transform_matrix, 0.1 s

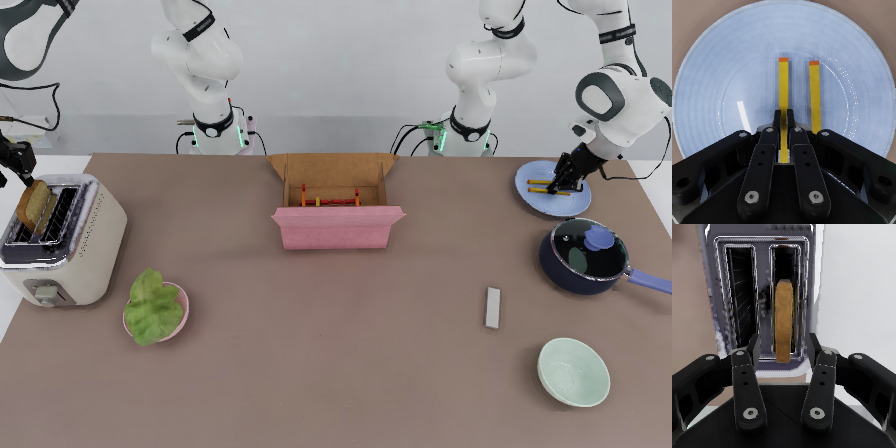R 501 -654 262, 1 -3 -100, 4 -100 3, 48. L 299 572 21, -3 -24 -97, -99 11 0, 8. Camera 1052 -32 900, -58 1 -81, 0 100 2
right matrix: 0.999 0.045 0.010 0.501 0.045 -0.999 -0.025 -0.654 0.009 0.025 -1.000 0.262; gripper: 0.048
left matrix: -0.104 -0.994 -0.031 0.299 -0.964 0.108 -0.242 0.572 0.244 0.005 -0.970 0.021; gripper: 0.008

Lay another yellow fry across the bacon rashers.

right matrix: 0.999 0.045 0.010 0.500 0.045 -0.999 -0.026 -0.654 0.009 0.026 -1.000 0.262
left matrix: -0.105 -0.994 -0.025 0.299 -0.964 0.108 -0.242 0.571 0.243 -0.002 -0.970 0.024; gripper: 0.000
